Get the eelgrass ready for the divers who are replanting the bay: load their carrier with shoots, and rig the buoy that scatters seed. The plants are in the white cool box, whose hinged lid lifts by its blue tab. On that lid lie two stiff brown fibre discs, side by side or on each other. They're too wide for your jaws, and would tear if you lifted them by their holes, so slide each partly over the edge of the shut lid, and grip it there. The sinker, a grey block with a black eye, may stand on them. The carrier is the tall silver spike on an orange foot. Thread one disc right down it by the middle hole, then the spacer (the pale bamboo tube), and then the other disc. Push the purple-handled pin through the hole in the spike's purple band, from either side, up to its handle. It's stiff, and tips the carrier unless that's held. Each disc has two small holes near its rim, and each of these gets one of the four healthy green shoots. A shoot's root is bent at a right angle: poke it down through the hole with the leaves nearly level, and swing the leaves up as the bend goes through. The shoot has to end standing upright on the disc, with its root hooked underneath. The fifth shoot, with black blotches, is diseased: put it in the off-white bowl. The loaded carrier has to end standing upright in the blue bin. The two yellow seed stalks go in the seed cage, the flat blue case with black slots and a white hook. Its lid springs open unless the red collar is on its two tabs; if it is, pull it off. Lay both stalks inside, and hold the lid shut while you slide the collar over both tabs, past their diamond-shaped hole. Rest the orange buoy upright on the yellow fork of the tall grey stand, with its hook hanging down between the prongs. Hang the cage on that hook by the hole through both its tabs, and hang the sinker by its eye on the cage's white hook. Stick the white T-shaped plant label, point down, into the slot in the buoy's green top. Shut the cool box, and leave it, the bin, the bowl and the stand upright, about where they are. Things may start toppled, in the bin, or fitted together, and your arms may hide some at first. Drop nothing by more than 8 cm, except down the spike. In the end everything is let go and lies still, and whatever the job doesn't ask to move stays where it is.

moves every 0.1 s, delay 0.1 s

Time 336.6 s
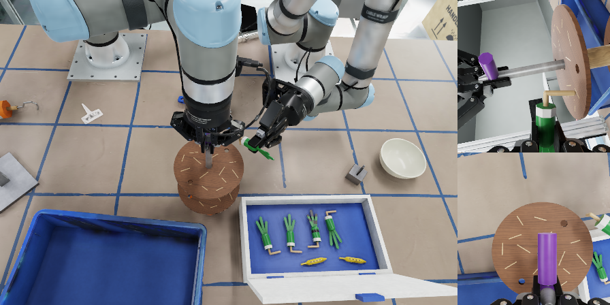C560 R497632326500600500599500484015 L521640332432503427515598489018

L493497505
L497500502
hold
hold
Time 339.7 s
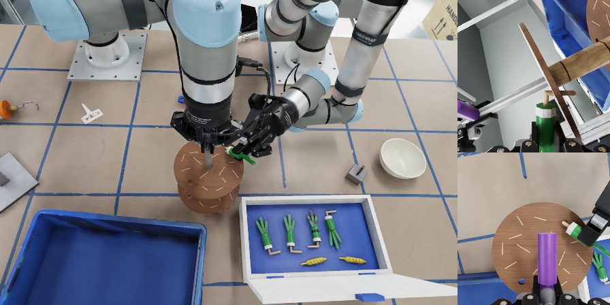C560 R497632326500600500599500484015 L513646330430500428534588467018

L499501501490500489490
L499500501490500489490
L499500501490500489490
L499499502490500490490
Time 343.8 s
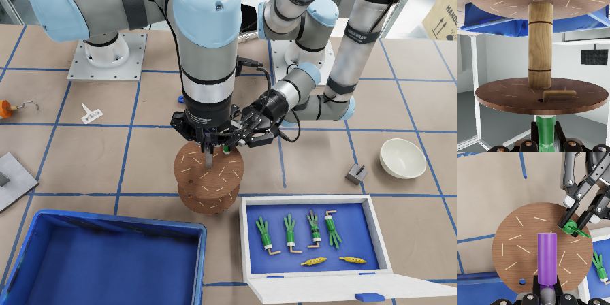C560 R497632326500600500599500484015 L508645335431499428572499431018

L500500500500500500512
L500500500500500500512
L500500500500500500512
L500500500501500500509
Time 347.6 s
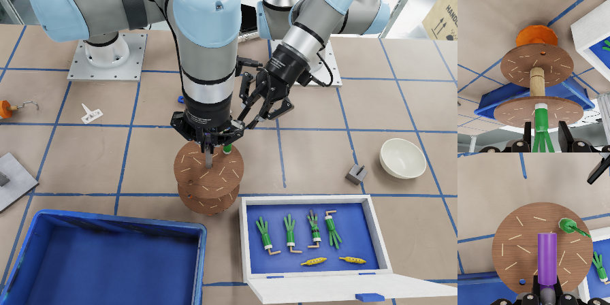C560 R497632326500600500599500484015 L519639346448567446572500431030

L504502494502498500500
L516510478508493499500
L534522457517484498500
L556536434527475496500
L578551417536466494500
L567543431530471495500
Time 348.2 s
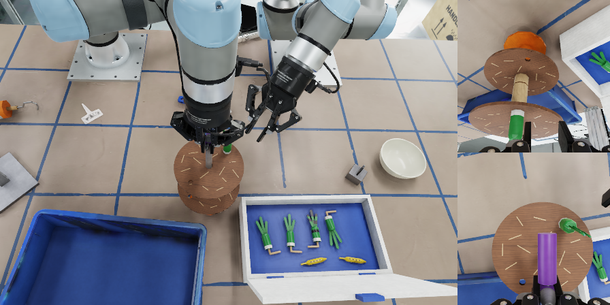C560 R497632326500600500599500484015 L525644337455574449579506439030

L581553428535466493500
L592560431537463491500
L576550446530470492500
L587556448533467490500
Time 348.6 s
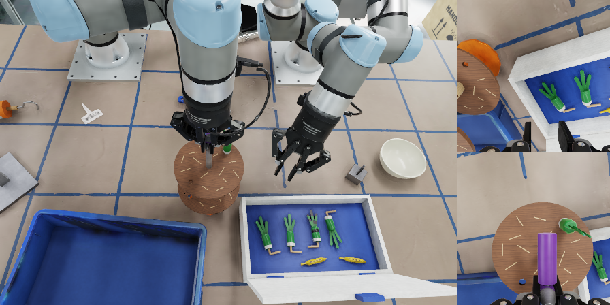C560 R497632326500600500599500484015 L544656319473589463593515467030

L591558455533467488500
L594559460533467486500
L588555468530470486500
L570543478524476488500
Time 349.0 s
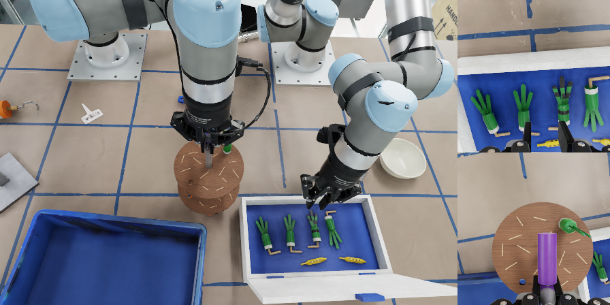C560 R497632326500600500599500484015 L565669307490598483599510497030

L548529487516484492500
L529518494510490495500
L516510497505495498500
L508506499502497499500
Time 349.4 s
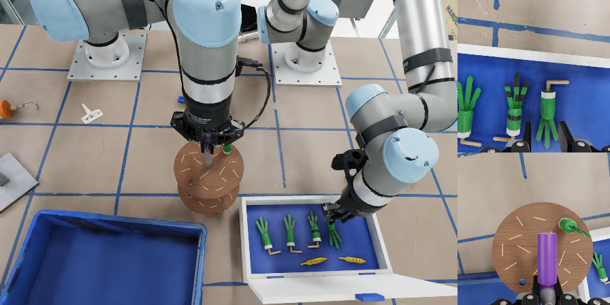C560 R497632326500600500599500484015 L578677303499600498599501513030

L504503500
L502502500
L501502500
L501502500
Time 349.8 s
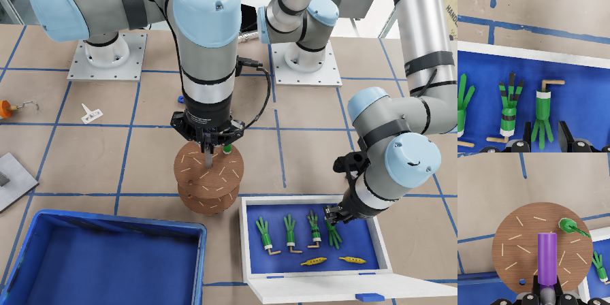C560 R497632326500600500599500484015 L579678303500600499599500515030

L501502500
L501502501
L501502501
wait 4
R500500501500509500490 L500505500
R500500501500517500490 L500510500501501500500
R500500501501525500490 L500515500
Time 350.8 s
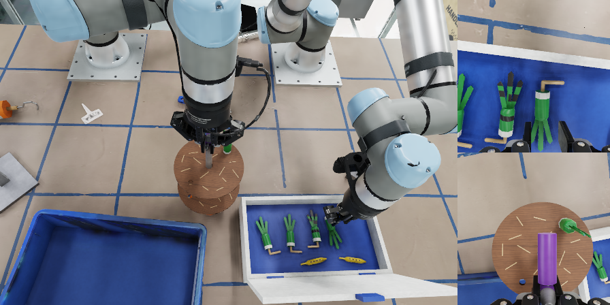C560 R497632326500600500598500482015 L579679303500600499599500515030

R500500501501529500490 L500518500
R500500501500532500490 L500520500500502500500
R501500501500533500490 L500521500
R501501501500534500490 L500522500
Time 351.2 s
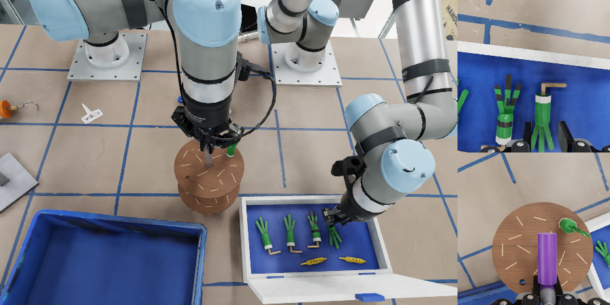C560 R497631326500600500592500461015 L580683303500600500599500514030

R501501501500534500490 L500522500
R500501501500534500490 L500520500
R500501502500534500490 L500518500
R500501502500534500490 L500516500
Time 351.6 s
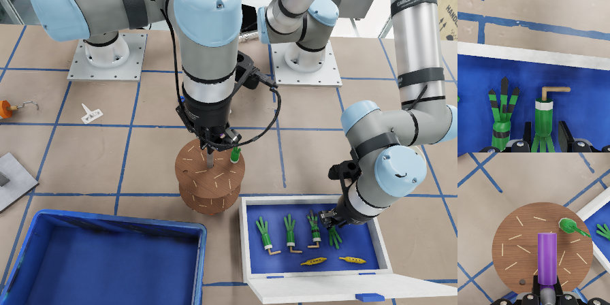C560 R497631326500600500577500437015 L580688303500600499599500513030

R500500502500534500490 L500514499
R500500502500534500490 L500510499
R500500501500534500490 L500507499
R501500501500534500490 L499504500
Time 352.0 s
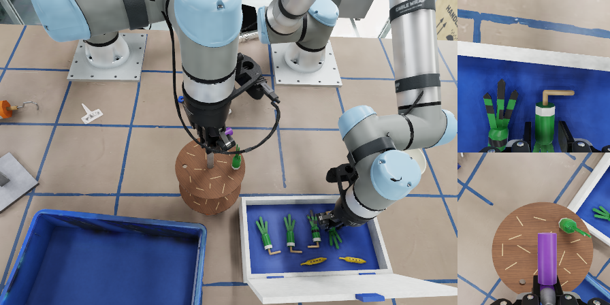C560 R497632327500600500556500417015 L580691303500600499599500513030

R501500501500534500490 L499502500
R501500501500534500490 L499500500500501500470
R501500501500534500490 L499499500500501500470
R500500501500534500490 L499499500500501500470
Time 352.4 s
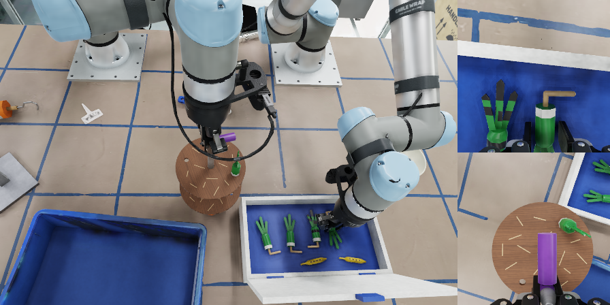C560 R497632327500600500531500405015 L580692303500600499599500513030

R500500501500534500490
R500500501500534500490 L500499500500500500482
R500500501500534500490 L500499500500500500482
R500500502500535500490 L500493500500500500482
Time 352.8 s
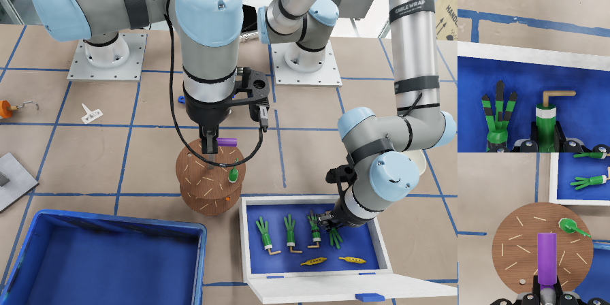C560 R498632327500600500503500400015 L580692303500600499599500513018

R500500502500535500490 L500487500
R500500502500535500490 L500481500
R500500502500534500490 L500476499
R500500501500526500490 L500479499499500501490
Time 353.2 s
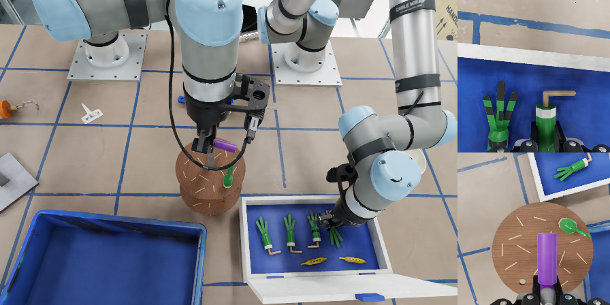C560 R498632327500600500474500403015 L580690303500600500599500513018

R500500501500526500490 L499481499497498506490
R501499501500526500490 L499482499494496511490
R501499502500529500490 L499483498491493517490
R500499502500531500490 L498484498488491522490
